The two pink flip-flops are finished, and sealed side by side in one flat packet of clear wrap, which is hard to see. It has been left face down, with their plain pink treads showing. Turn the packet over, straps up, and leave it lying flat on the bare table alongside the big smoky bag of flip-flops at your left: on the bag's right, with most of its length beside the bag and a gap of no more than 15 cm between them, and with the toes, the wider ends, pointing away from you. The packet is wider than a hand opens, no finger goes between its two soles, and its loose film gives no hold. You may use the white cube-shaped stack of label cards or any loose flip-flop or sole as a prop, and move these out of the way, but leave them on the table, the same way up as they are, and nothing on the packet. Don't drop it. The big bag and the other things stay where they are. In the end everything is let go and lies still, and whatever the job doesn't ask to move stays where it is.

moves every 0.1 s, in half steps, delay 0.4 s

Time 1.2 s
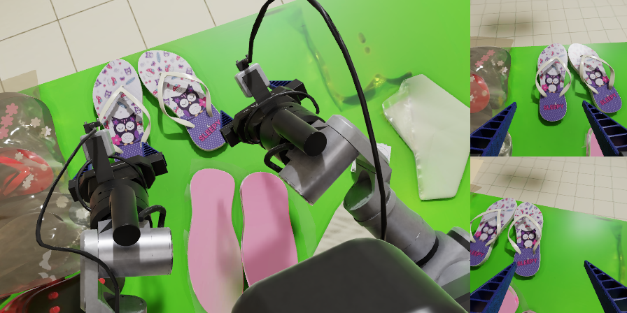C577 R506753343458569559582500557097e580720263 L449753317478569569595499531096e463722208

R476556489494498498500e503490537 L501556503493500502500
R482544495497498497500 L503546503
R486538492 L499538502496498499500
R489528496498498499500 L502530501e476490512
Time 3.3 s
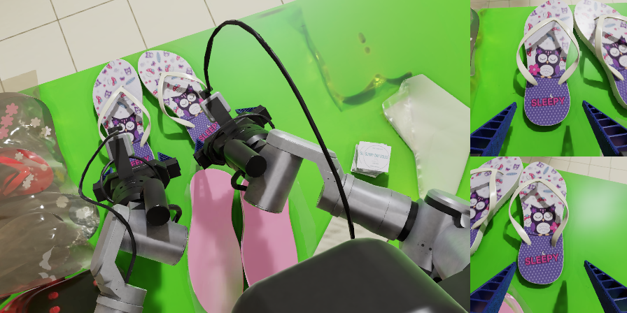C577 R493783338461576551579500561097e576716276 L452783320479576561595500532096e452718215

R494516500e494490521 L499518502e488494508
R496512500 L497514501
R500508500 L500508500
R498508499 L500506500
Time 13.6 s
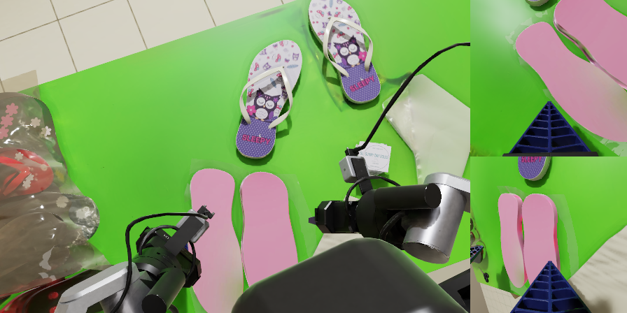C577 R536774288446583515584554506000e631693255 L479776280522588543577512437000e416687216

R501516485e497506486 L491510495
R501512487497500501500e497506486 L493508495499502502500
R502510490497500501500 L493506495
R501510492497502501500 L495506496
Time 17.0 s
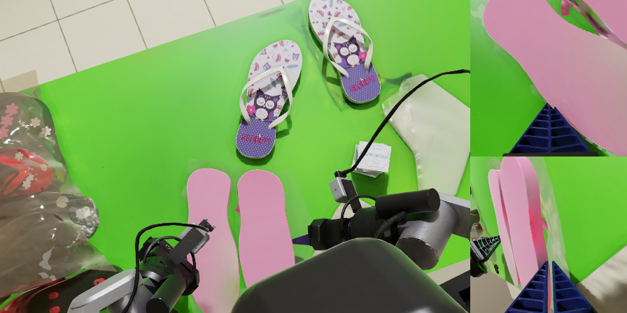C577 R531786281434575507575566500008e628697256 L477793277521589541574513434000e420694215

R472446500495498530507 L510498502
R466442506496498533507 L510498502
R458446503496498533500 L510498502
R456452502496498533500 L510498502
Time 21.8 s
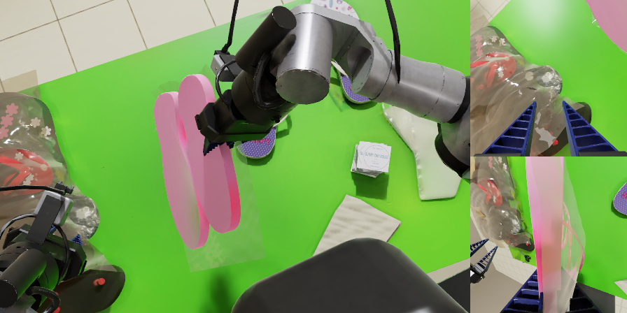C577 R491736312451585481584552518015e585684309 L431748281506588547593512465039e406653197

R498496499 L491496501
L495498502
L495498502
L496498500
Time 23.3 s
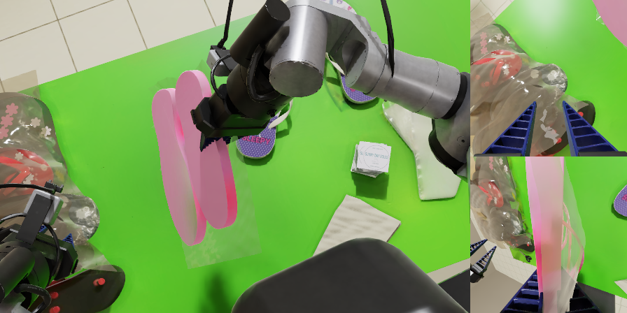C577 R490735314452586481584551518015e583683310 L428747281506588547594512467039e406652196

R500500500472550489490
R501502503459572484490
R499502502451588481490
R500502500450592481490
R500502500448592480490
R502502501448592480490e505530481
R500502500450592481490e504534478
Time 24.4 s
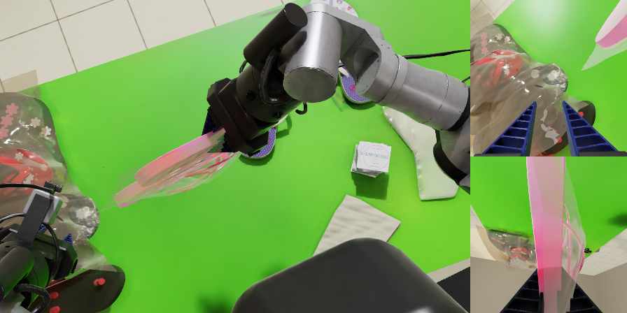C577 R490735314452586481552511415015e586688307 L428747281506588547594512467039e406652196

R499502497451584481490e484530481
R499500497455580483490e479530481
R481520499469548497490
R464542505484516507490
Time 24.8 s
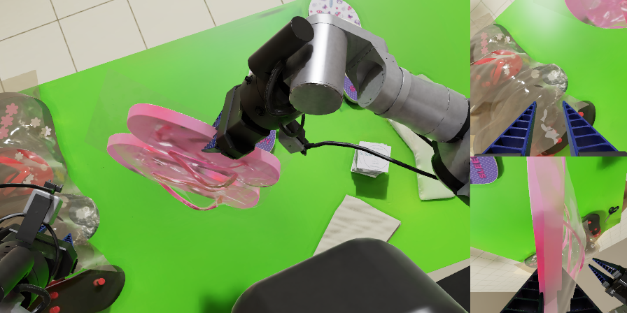C577 R490735314452586481475466409015e586693304 L428747281506588547594512467039e406652196

R458560508486510509490
R457562507486512509490
R466556504486510508490
R466554504486510508490
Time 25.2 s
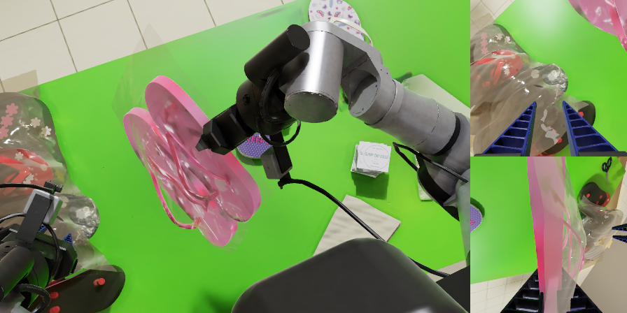C577 R487737314449584480438449441015e583698300 L428747281506588547594512467039e406652196

R459558506486510509490
R463554503488508508490
R464554503486510508490
R460556504486510509490
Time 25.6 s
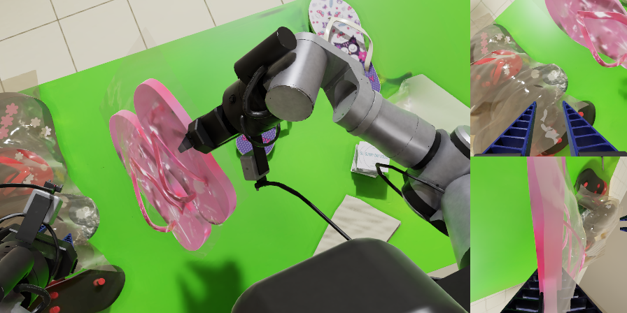C577 R479748316442578476438439450015e578703296 L428747281506588547594512467039e406652196

R463552507486510508490
R472540506489508506490
R474532505492506505490
R498532510496508505521
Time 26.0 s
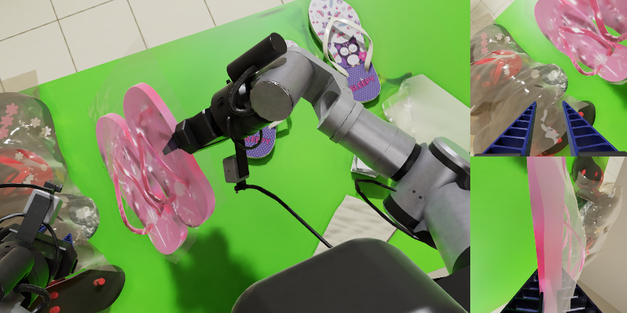C577 R471757317436573474440432458015e572706293 L428747281506588547594512467039e406652196

R521532517502508507521
R538540519502508507532
R540544518500510504519
R540550518504510501523
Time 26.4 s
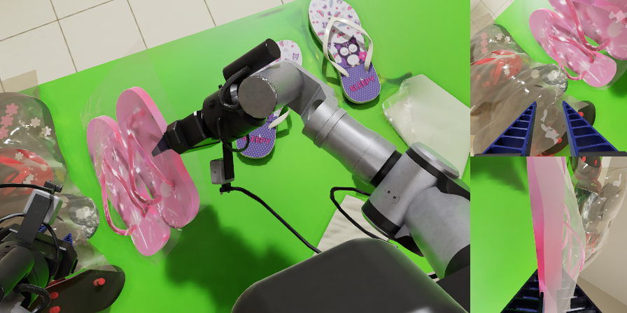C577 R465766318431567472442426466016e565707291 L428747281506588547594512467039e406652196

R538552517506508500515
R535552516505508498512
R529552513506508496506e515504495
R523544507508508495500e518506492
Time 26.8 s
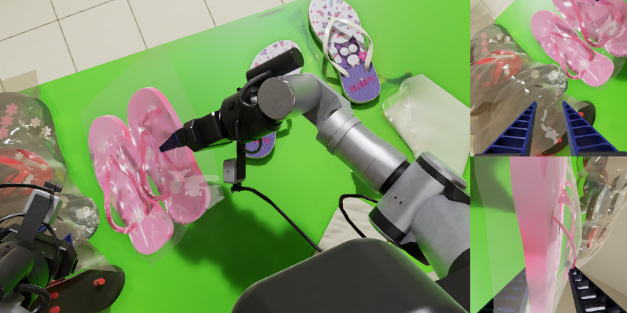C577 R471773322426564478444424467052e568709288 L428747281506588547594512467039e406652196

R525540503509506493500
R516526502510506495500
R514516503510506495500
R519506505505504498500
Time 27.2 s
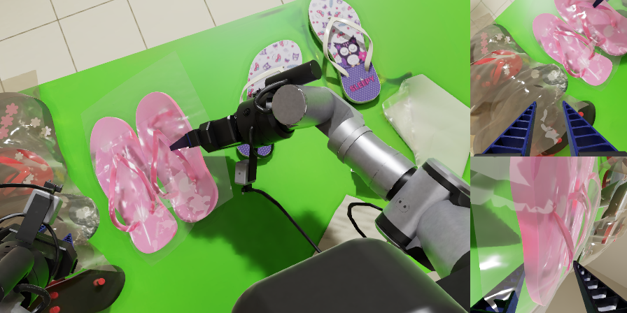C577 R477782326426565486441426467067e571711286 L428747281506588547594512467039e406652196

R525502508
R521504508
R519490505
R524478509
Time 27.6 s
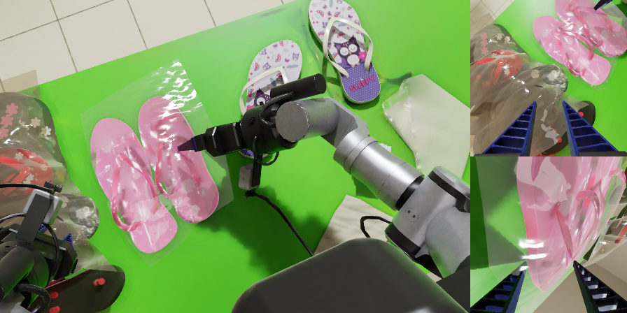C577 R480786328427568494438430465067e575712284 L428747281506588547594512467039e406652196

R517484506
R506498500
R504506495
R504506495
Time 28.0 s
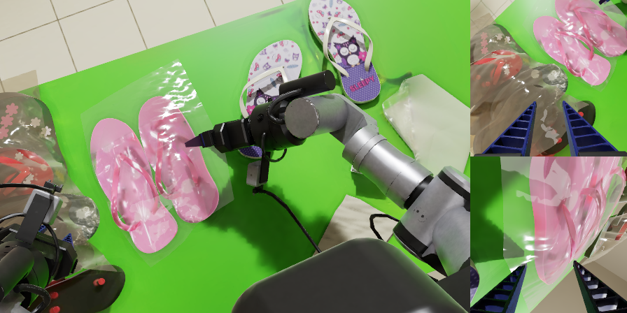C577 R484784330427568494437430465067e578712284 L428747281506588547594512467039e406652196

R504506495
R503506497
R503504497
R503504497
R503504497
R503506497
R503506497
R503504497
R503504497
R514498503
R524490509
R538468517
R547450518
R545430515
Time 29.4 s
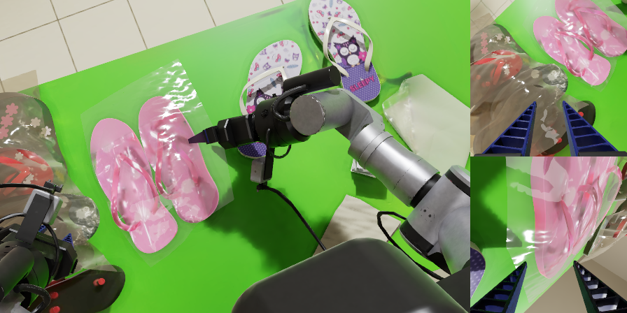C577 R485783330427568494438430465067e581712284 L428747281506588547594512467039e406652196

R540418507
R532410501
R527410497
R514446497e519494496
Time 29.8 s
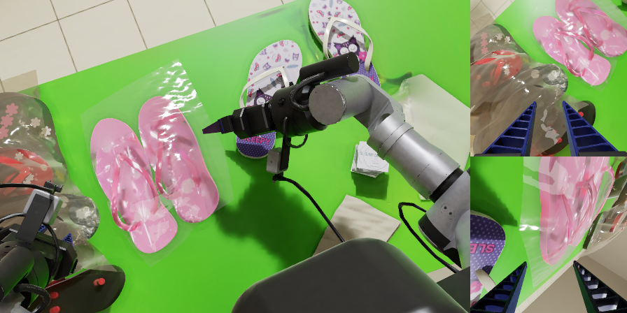C577 R493775334428569494437431465067e588710285 L428747281506588547594512467039e406652196

R503484497e500504494
R501504496
hold
hold
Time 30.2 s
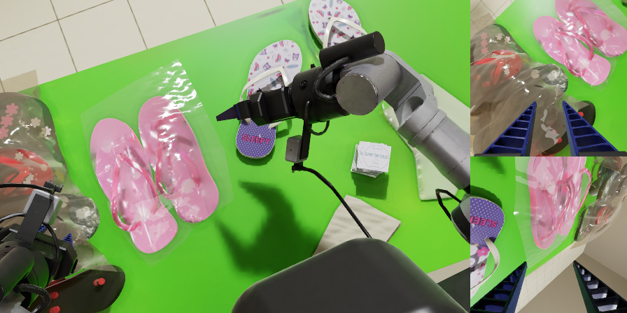C577 R500758335427569494437431465067e598706287 L428747281506588547594512467039e406652196

hold
hold
hold
hold
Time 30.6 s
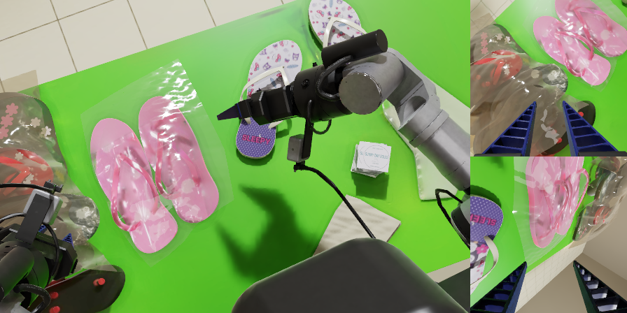C577 R500757334427568494437431465067e598706286 L428747281506588547594512467039e406652196

hold
hold
hold
hold
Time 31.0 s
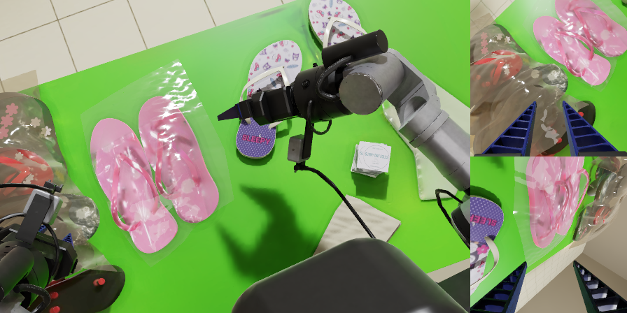C577 R500757334427569494437431465067e598706286 L428747281506588547594512467039e406652196

hold
hold
hold
hold
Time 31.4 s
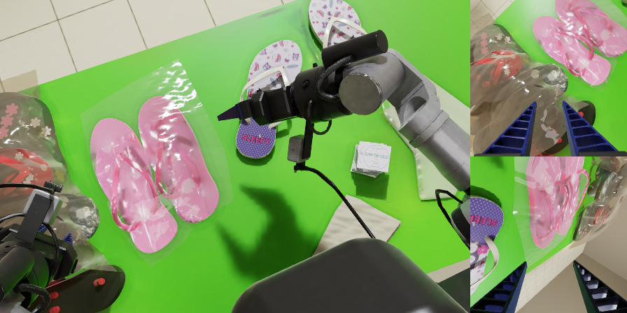C577 R500757334427569494437431465067e598706286 L428747281506588547594512467039e406652196

done
